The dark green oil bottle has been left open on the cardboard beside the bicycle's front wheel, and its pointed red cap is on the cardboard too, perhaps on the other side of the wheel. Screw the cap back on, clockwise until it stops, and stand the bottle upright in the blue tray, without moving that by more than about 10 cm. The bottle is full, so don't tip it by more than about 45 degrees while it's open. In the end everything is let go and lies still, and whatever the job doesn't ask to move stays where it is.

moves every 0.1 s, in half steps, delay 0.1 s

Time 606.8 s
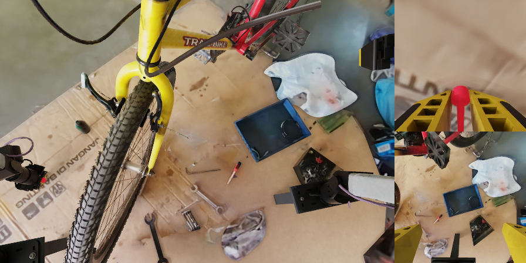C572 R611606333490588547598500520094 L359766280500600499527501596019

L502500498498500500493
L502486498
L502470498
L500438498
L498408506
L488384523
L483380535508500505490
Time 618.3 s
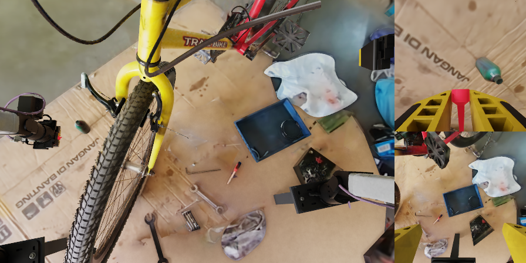C572 R612606333490588547598500520094 L385729316504599513496487599019

L545530538497484438490
L543526540497484438490
L543524542497484438490
L543522540497484436490
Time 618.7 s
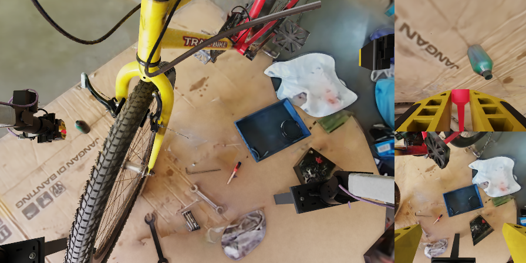C572 R612606333490588547598500520094 L388733324527595515484489598019

L541520539499484436490
L541516535499486438490
L538510531499488442490
L536506527498490450490
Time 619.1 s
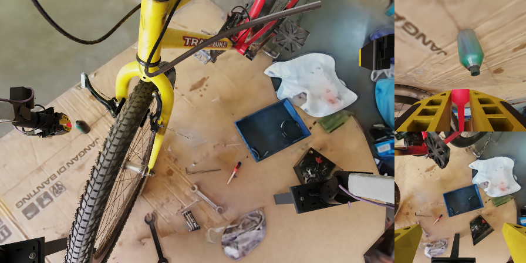C572 R612606333490588547598500520094 L391735331547586518474493596019

L532502521500492456490
L529502516499494460490
L525504512499496464490
L521506512499496466490
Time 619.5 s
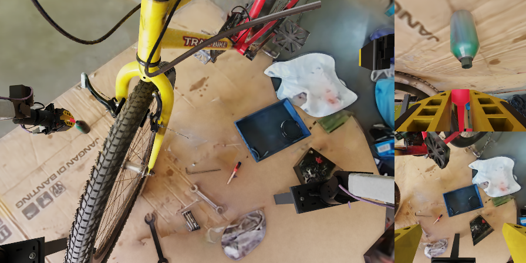C572 R612606333490588547598500520094 L394735335558579521470497595019

L519506512499496468490
L519504512499496468490
L518506505498496474490
L516506499500498478490
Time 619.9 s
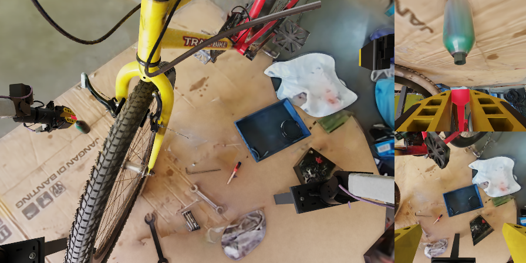C572 R612606333490588547598500520094 L395734338564574522468499595019

L514508495499498482490
L512510495499500484490
L510510495499500484490
L510510495499500486490
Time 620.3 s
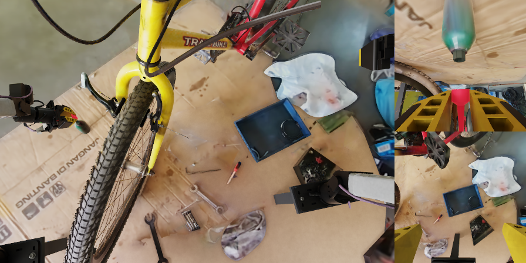C572 R612606333490588547598500520094 L395734338565572522467500595019

L508510495499500488490
L506504498501500490490
L504496504502500494490
L501492508
